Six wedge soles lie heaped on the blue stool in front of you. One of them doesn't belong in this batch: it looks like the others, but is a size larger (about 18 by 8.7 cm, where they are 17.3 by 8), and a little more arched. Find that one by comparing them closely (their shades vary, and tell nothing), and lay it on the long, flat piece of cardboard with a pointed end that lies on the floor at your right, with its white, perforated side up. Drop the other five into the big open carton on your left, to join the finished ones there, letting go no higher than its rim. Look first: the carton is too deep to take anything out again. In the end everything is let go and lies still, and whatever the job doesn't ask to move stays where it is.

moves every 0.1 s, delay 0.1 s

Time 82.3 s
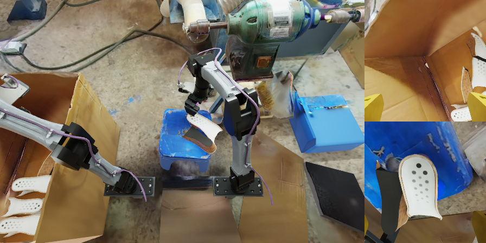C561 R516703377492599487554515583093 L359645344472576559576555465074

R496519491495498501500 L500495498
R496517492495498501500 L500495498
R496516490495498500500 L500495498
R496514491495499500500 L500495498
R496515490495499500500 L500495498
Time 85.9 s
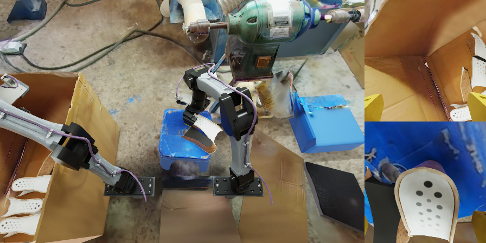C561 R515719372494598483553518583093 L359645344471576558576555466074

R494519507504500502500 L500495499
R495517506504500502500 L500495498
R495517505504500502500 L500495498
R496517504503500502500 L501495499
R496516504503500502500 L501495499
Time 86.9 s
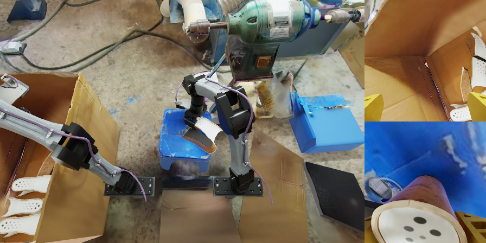C561 R514727372493598484553517583060 L359645344471576558576555466074

R499499503503500502460 L500495499
R499499503503500502460 L501495499
R499499503503500502490 L501495499
R499499503503500502490 L500495499
R499498503503500502490 L501495499
R499499503503500501490 L501495499
R499499503 L500495498
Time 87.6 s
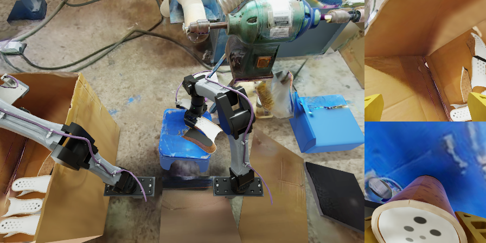C561 R514727372493598484553517583060 L359645344471576558576555466074

R499499503 L500495498
R499499503 L500495498
R499499503 L501495499
R499499503 L501495499
R499499503 L501495499
R499499503 L501495499
R499499503 L501495499
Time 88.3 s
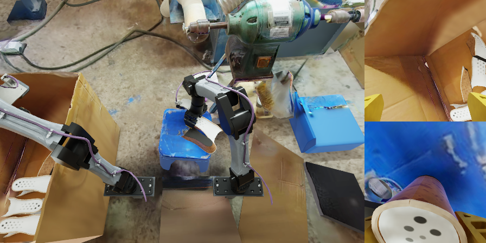C561 R514727372493599485553517583059 L359645344471576558576555466074

R499499503 L501495499
R500499502 L501495499
R500499502 L500496500
R500499502 L499498500
R500499502
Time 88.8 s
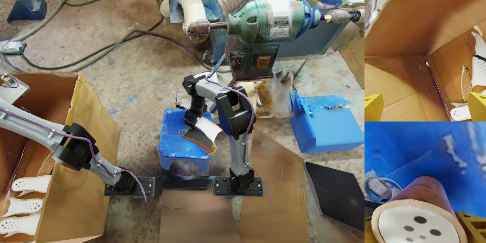C561 R514727372493599485553517583059 L359644343470576558576556466074

R500499502
R500499502
R500499502
R500499502
R500499502
R500499502
R500499501
hold
R500493502
R501487503
R499476504
R497465505502499501490
R504455501
R514450493
R529460483494502497490
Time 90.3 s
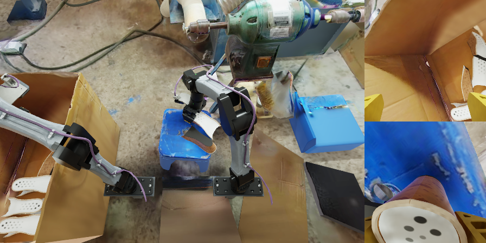C561 R511720376489599491552513584059 L359644343470576558576556466074

R540472476491503495490
R550486473491506495490
R553496470491507496490
R552503467491508497490
R548505470493509498490
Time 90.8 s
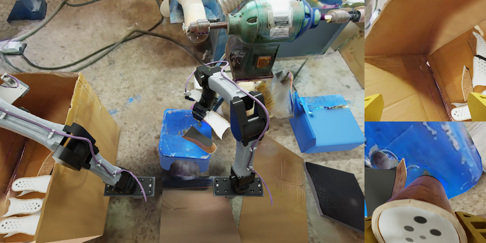C561 R524713372489599490560514579059 L359644343470576558576556466074

R544508473495509499490
R540509477496509500490
R539511480497509501490
R538513481498510501490
R537514481498510501490
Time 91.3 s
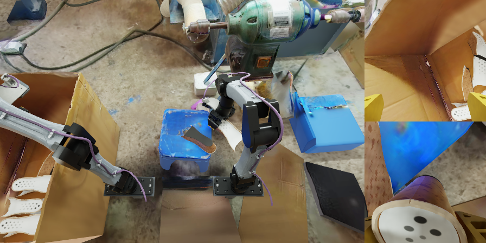C561 R542717363489598486572518568059 L359644343470576558576556466074

R535515481498510501490
R535515483498510501490
R535516483498510501490
R535517482499510501490
R535518481499510500490
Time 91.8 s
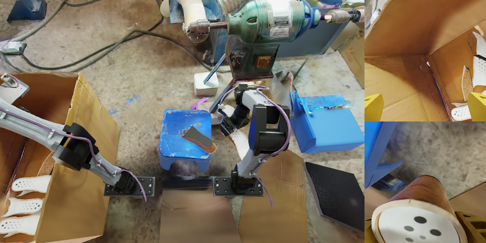C561 R557724357486598487582519553059 L359644343470576558576556466074

R534518481498510500490
R534519481498510500490
R534520480497510500490
R533523477496510500490
R532524476495509500490
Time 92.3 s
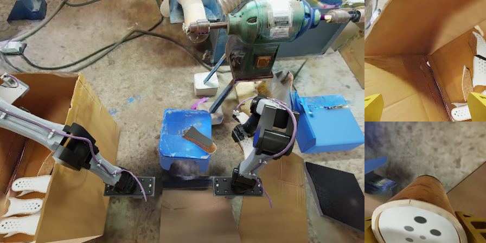C561 R571731352483598492591519537059 L359644343470576558576556466074

R532527474494509500490
R532527474494510500490
R533527474495510500490
R533526475496510500490
R532527476496510500490
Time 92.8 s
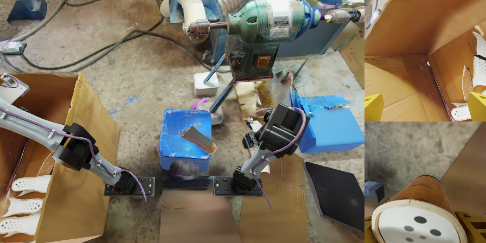C561 R585740346483598495597518519059 L359644343470576558576556466074

R533526481496510500490
R533526486497509500490
R535525491498509500490
R539524497500510498490
R539526500500511498490
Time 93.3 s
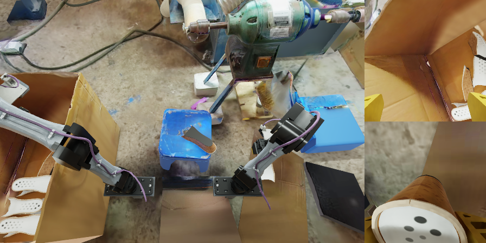C561 R598749341484599498599516502059 L359644343470576558576556466074

R536530500499512499490
R530533499498511500490
R526534499498511501490
R520533498498509501490
R516532498498508501490
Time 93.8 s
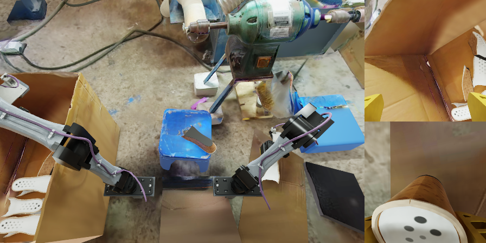C561 R612760344487599502598513489059 L359644343470576558576556466074

R510529497498506502490
R506528496498505502490
R503525495498504503490
R500524494497503503490
R498521494497502503490
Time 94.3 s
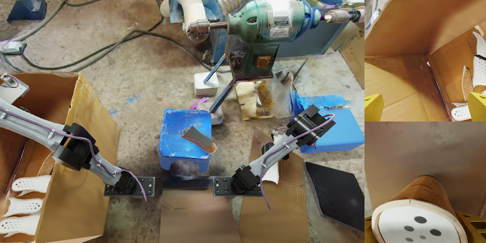C561 R616769345488599504598512484059 L359644343470576558576556466074

R497519493497502503490
R497515493497501503490
R496514493497501504490
R495514493497501504490
R492512491497501505490
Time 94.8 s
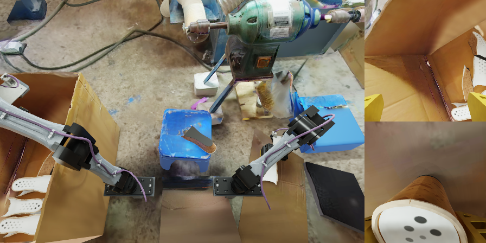C561 R616773345489599504598512484059 L359644343470576558576556466074

R488509490497500506490
R486507489497500506490
R486506489497500507490
R485507489497500507490
R486506489497500507490
R486506489497500507490
R486506489497500507490
R486506489497500507490
R486506489497500507490
R486506489497500506490
R487505490497500506490
R488503492498500505490
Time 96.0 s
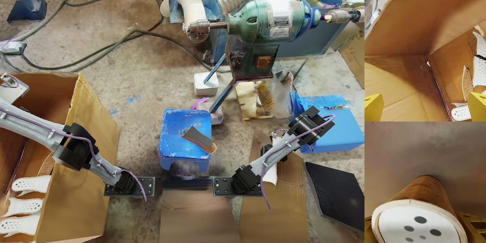C561 R616775344488599504598513483059 L359644343470576558576556466074

R491502494498500504490
R491502494498500504490
R491502494498500504490
R491502494498500504490
R491502494498500504490
R492502495498500504490
R494501495498500503490
R496500497
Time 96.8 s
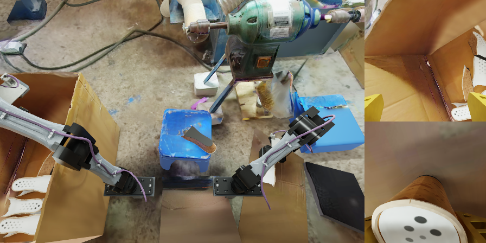C561 R614775343485599502597516483059 L359644343470576558576556466074

hold
hold
hold
R500499500500499500530
R500499500500499500530
R500499500500500500525
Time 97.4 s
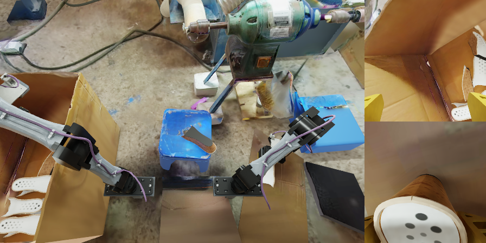C561 R613775342484599502597516483075 L359644343470576558576556466074

hold
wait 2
R500489500
R500479498500500501500
R501468498
R507458500
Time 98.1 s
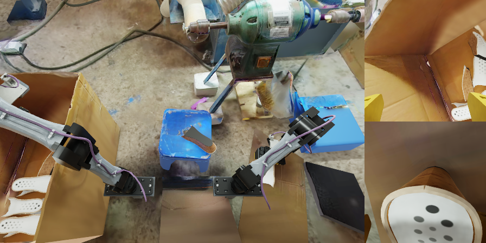C561 R611774340481598500597519482088 L359644343470576558576556466074

R514447505503499496506
R515442507503498496506
R515438507502498497500
R515436507502499497500
R514448506502499497500
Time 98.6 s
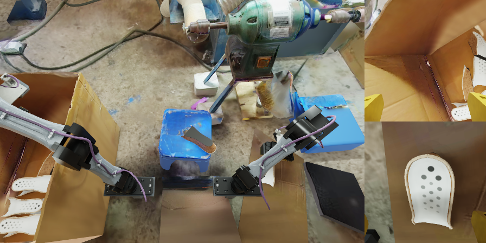C561 R614757341482598501597518483093 L359644343470576558576556466074

R510460504501500497500
R504478502
R502489502500500499500
R504494503
R505496504
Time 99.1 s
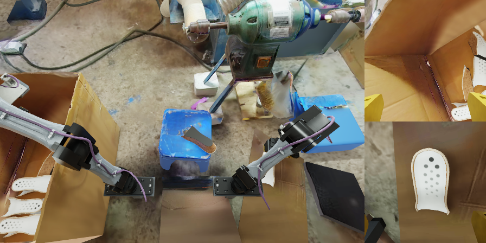C561 R614748341481598501597518483093 L359644343470576558576556466074

R504499504501501498500
R504499504
R504499504
R504499504
R504499504
R504499504
R504499504
R504499504
R504499504
R504499504
R504499503
R504499503
R504499503
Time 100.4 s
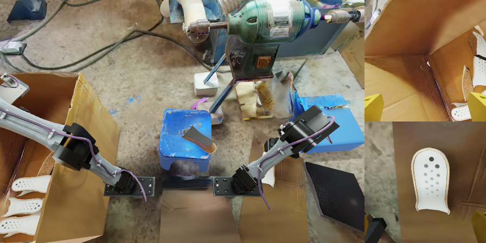C561 R614748341481598501597518482093 L359644343470576558576556466074

R504499503
R504499503
R504499503
R503499502
R502499501
R502499501
R502499501
